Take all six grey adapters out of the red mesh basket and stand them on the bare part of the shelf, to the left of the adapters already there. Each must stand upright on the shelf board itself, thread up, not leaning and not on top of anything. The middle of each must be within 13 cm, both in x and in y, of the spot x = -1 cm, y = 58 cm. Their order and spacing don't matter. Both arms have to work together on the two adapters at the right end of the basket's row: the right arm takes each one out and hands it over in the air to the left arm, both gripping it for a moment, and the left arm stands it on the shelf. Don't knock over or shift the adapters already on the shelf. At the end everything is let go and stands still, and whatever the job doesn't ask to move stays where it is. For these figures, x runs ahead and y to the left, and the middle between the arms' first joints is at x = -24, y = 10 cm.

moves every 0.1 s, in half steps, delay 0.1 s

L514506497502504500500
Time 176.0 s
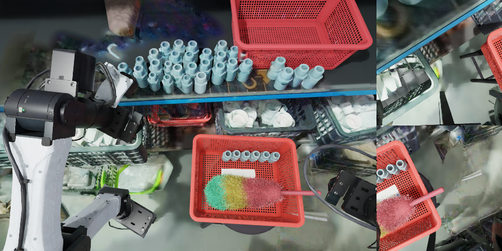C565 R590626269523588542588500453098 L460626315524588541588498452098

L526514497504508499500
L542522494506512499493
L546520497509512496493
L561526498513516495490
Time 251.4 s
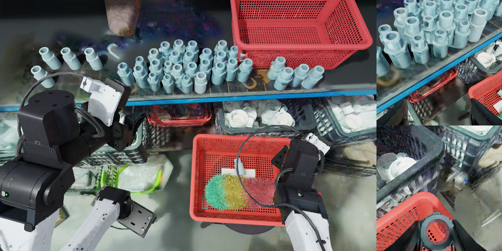C565 R581658303546561564580502440028 L472612312550550571582499443055

R406428452484386499490 L624554420515608485500
R397440454486380501490 L618560409516608480500
R388442453490378502490 L617562405516602478500
R382442451495376503490 L612558410516592476500
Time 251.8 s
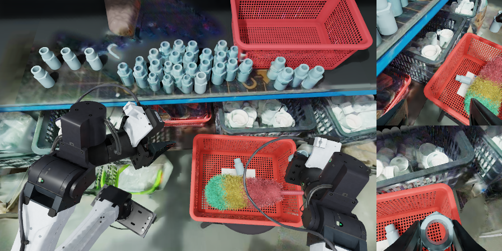C565 R575646296515566574598498481028 L490626301581546538544497410055

R373444448496376503490 L606544431514572477500
R373450446497376505490 L597534454512552479500
R368460445497378507490 L585518477511532482500
R366462442498380509490 L576514493505516487500
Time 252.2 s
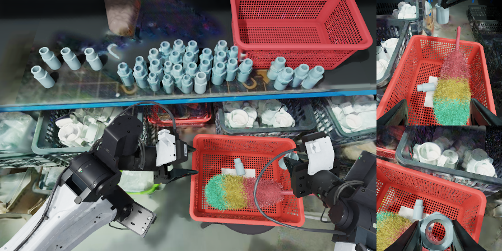C565 R563638292477569569594497535028 L506637289592538505506498400055

R358472445500388510490 L558508504504504491500
R353478450500394512490 L543504510503500493500
R352494463501410514490 L525508511503496495500
R363504477501428514490 L514518509
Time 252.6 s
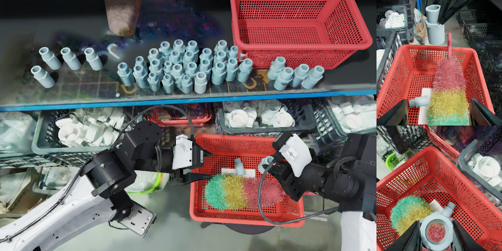C565 R546637289447571546564498577028 L514639288594534500500500400055

R386510491501452514490 L507518505
R408512500501470514490 L505512503
R436512505501484514490 L504504501
R451508508499492515490 L504504501
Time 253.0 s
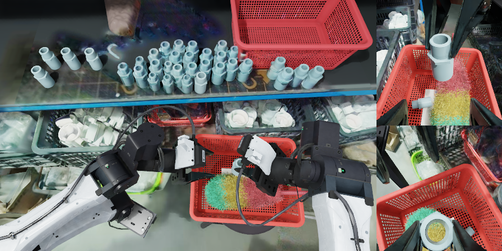C565 R530640288437571530542498591028 L515641289594534502502501400055

R466498503498496513490 L502508500
R475492499498498513490 L502508500
R480492492497498513490 L502508498
R482492489494498511490 L502508498
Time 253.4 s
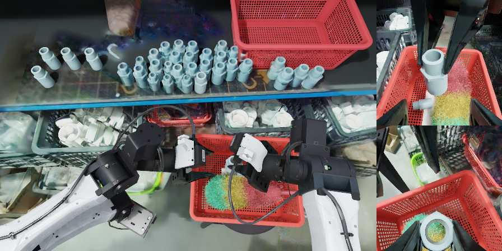C565 R528642291436570531541497591028 L515641289594533502502501400055

R481492486494496511490 L502508498
R481490486496496511490 L502510500
R481492486496496511490 L502510500
R481492486496496511490 L502510500
R481492486494496511490 L502508498
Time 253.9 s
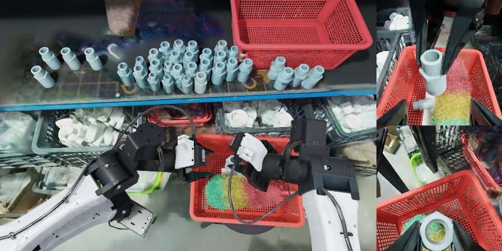C565 R528642291436570531542497591028 L515641289594533502502501400055

R481490486494496511490 L502508498
R481490486496496511490 L502508498
R481490486496496511490 L502510500
R481490486496496511490 L502510500
R480490484496494511490 L502508498
R480490484494494511490 L502508498
R482490483494496511490 L502508498
R482490483496496511490 L502508498
R490494490497498507490 L510512500
R495498497498498502490 L519514502498502498500
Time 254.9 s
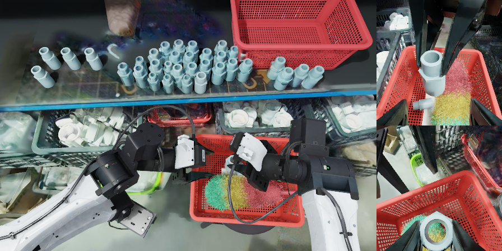C565 R527642291436570531542497591026 L515641289594533502502501400055

R495496497498498502476 L534522505
R495496497498498502476 L545526509499500496500
R495496495498498502476 L553524510503500493500
R495496495 L556518513504498491500
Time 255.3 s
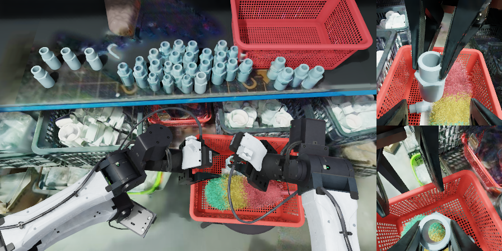C565 R528642291436570531542498591025 L520645289594533500500500400055

R495494495 L554512514504498491500
R493494495 L551506512506498491500
R493494495 L541500510504498491500
R493494495 L532502508503498493500
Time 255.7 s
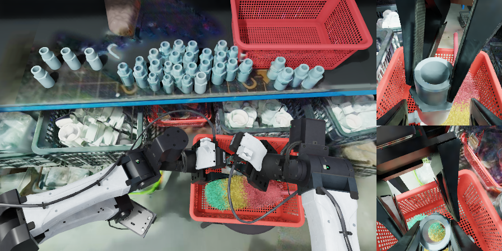C565 R528642291436570531542498591025 L528650290595533500500500400055

R493494495 L520500506503496495500
R493494495 L511500504
R493494495 L505502503502498498460
R495494495 L503506504500500500460
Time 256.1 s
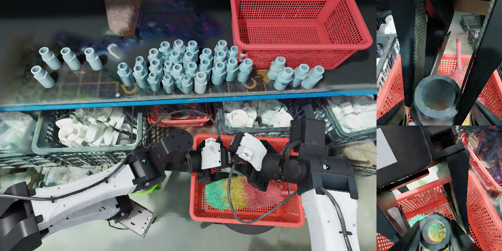C565 R527642291436571531542497591025 L531649291595530502501502400037

R495494495 L502508502498500500463
R495494495 L502508502498500500466
R495494495 L502508500498500500466
R495494495 L502508500498500502466
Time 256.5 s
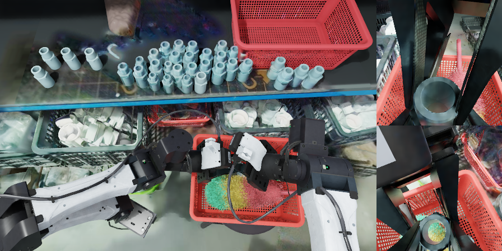C565 R527643291436571531542497591025 L531649291596529502501502400034

R495494495 L502508500
R495494495 L502508502
R495494497 L502508502
R495494497 L502508502
R495494497501500504519 L502508502
R495494497501500504519 L502508502
R507492493501500504517 L502508502
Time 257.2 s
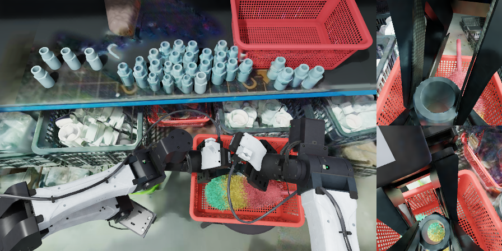C565 R528642292437571532542496591033 L531649291596529501500502400034

R509490482497498507500 L501506506
R530492478496502503500 L491500506
R548494474496508501500 L479494506
R568514482495522495500 L458484504500496500490
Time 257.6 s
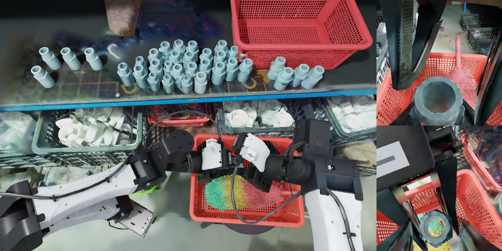C565 R530642290436570531543498590042 L531650291595530501501501400034

R576528491494534489500 L439478502
R568554502491550484500 L421472502499492504490
R567578517485562478500 L411472504496490511490
R563602540480578473500 L400460512493480516490
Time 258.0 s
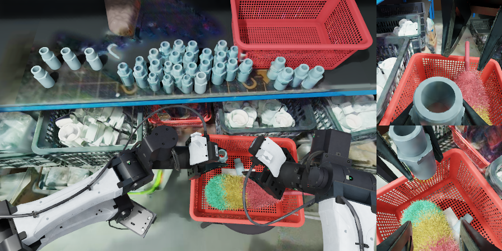C565 R540647288445574539560503580042 L520644295595528511511503401034

R563614559478590472500 L395442524492472520490
R555630568478596472500 L390424533488460523490
R556638572480602473500 L385424538485452526490
R553636571483594477500 L379436539481442526490
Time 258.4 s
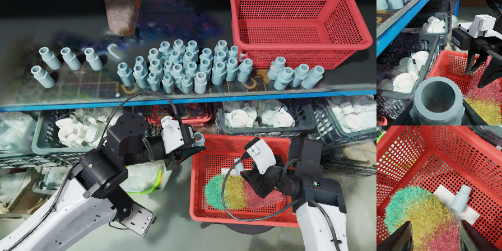C565 R542665292465585540582507557042 L506629302590531530530504405034

R550632565487586478500 L376450542477436525490
R542612557494572481500 L375470538474432524490
R534596548499562484500 L373478538471428520490
R529576541503548485500 L373486530472426514490
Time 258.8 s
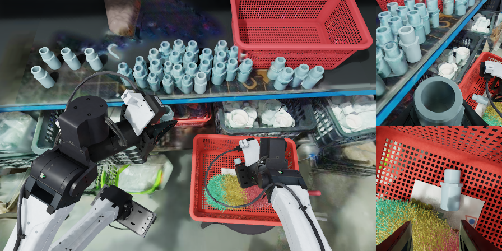C565 R545686297486593535597506525042 L487615311571538559562504422034

R525564534505540487500 L373486526475426509490
R522546526506530489500 L374490522479426506490
R521536522506524489500 L373490520480424504490
R522522516506518491500 L375494519484424501490
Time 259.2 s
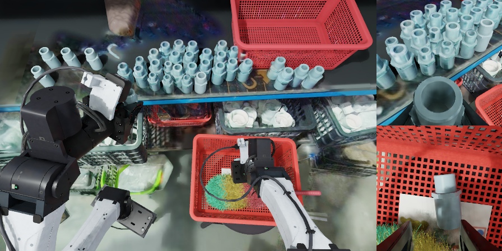C565 R545696300493594534599504510042 L466610318540546579589502454034

R521514512506512491500 L376494521486424501490
R520510506506510491500 L373494526490424500490
R519510504504508491500 L370492533494424499490
R521510502504508489500 L367500548502426498490
